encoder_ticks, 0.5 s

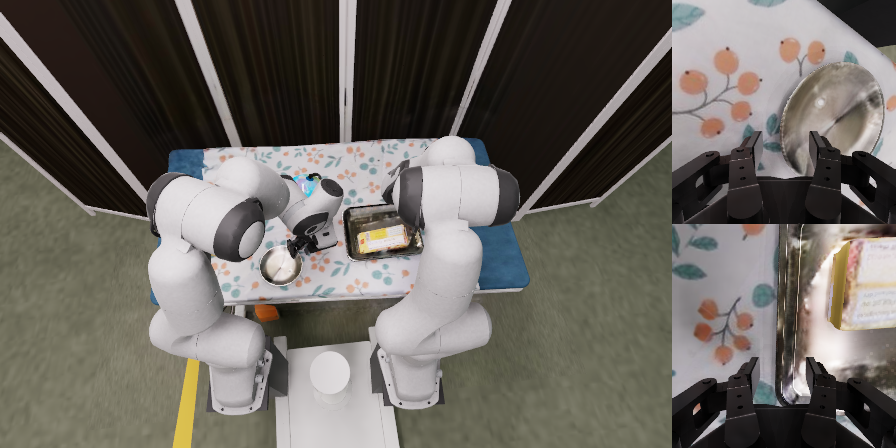R joints 3 18 -11 -142 10 159 112, 467 -324 37, 0 1 -100, -12 99 1, 42. L joints -14 15 -18 -144 23 137 56, 327 75 39, -17 34 -93, -41 83 38, 42. Camera -188 -35 1235, 46 -1 -89, -3 -100 -1
2085,2256,1924,435,2160,3860,3320,42,1887,2217,1844,406,2313,3604,2691,42

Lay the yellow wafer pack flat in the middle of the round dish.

2087,2254,1922,438,2155,3855,3322,42,1887,2217,1844,406,2313,3604,2691,42
